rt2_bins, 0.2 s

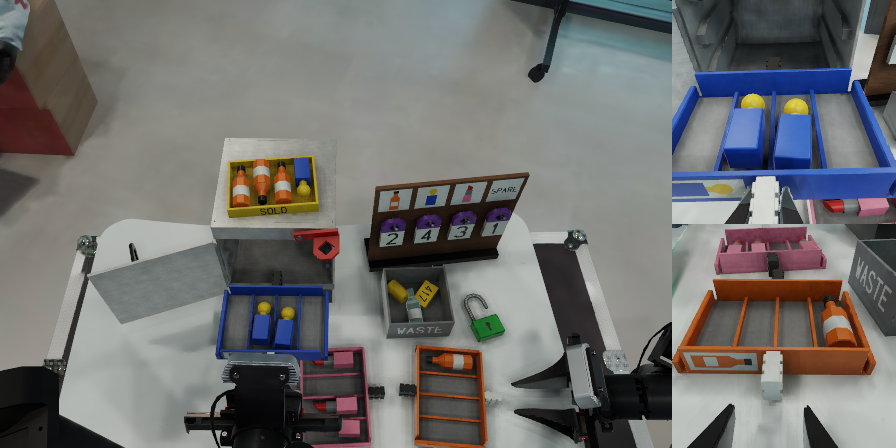R 204 -277 25, 12 94 -31, 99 -13 0, 34. L 222 56 127, 95 -5 -32, -5 -100 0, 12. Camera -28 -5 780, 57 -3 -82, -4 -100 1

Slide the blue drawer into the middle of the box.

0 128 128 128 128 128 128 161 135 125 130 125 126 128 255
